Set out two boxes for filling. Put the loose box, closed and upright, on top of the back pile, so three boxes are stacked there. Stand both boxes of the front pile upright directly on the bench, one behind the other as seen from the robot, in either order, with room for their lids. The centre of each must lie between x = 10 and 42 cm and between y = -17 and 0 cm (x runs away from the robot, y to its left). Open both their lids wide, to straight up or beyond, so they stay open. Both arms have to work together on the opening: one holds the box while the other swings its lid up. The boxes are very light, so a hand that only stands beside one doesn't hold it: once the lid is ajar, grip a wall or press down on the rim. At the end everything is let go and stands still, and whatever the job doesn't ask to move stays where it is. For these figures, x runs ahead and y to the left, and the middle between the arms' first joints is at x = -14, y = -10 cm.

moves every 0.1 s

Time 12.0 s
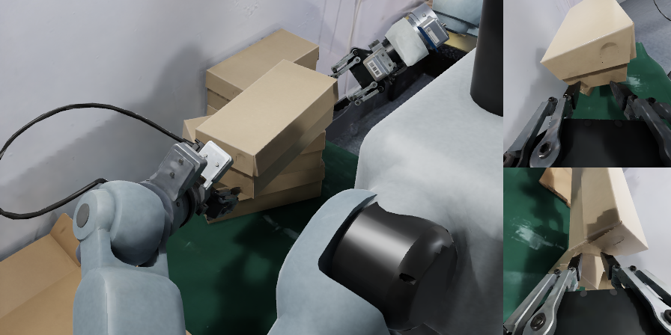C541 R527665480420557482441430541035e671640463 L489665433533550580577535446054e477653288

R501500532 L501500536
R501500533 L501500537501502499500e476513541
R501499533500501500500 L501499537e479512542
R501499532 L500500537500502500500
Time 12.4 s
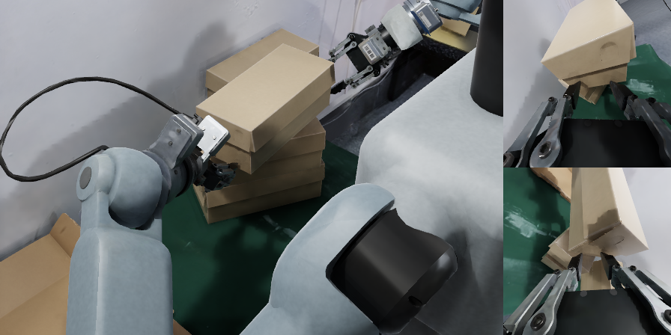C541 R528665494420557483442431542035e669635468 L489665448534550579576535445054e468658303

R500499533500501500500 L501500538
R500500532500502500500 L501500538500503499500
R501500531 L501500537500503499500
R501499531e495476515 L500500537
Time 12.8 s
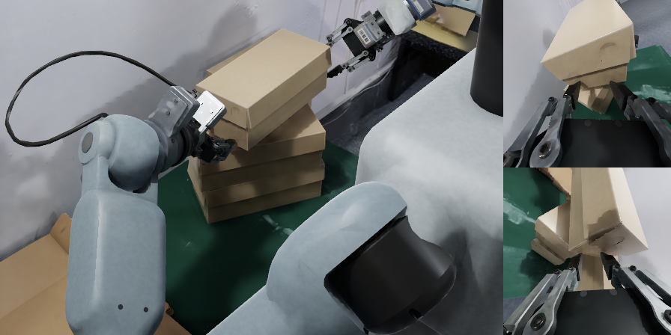C541 R528665508419557485443431543035e667628474 L488665463536550579575535443054e463663321

R501500532500501501500 L501500536500502500500
R501501532 L501501536e491498538
R501501532500501500500e491468516 L501501537500502499500
R501500532 L500501537
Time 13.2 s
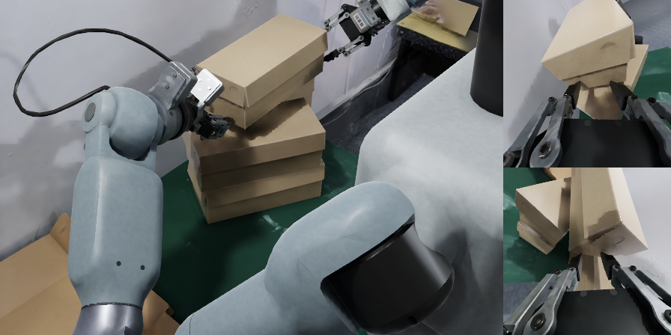C541 R527665522419557487444430544035e663616481 L487665477538550578574535442054e460663336

R501501531500501500500 L501502537500502500500
R502502531 L501502537500503500500
R502502531500501499500 L501501536
R502502532 L501502536499502499500
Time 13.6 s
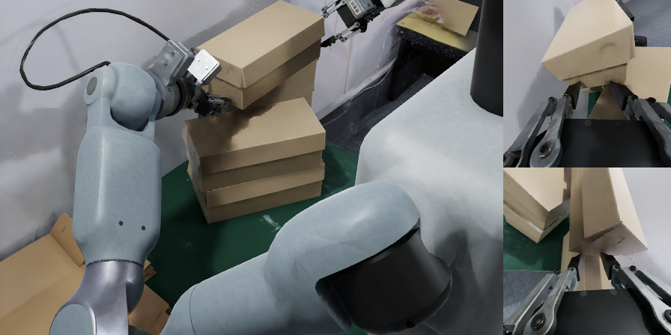C541 R528665536418557489445430545035e656602487 L486665492540550577572535440054e459662351

R502502532500501500500 L501502536
R502503532 L501502537500502500500
R502503529499501499500 L501503534
R501502525e482495511 L500503530500502499500
